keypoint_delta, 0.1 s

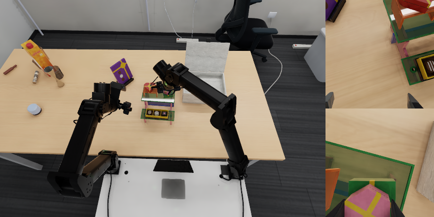R 12 757 577, -9 90 43, 99 1 17, 42. L -211 714 460, 23 76 61, 93 1 -36, 70. Camera 905, -1 86 51, 100 2 0

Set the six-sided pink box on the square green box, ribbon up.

R501502499486500497516500502 L500500500504500498496500501
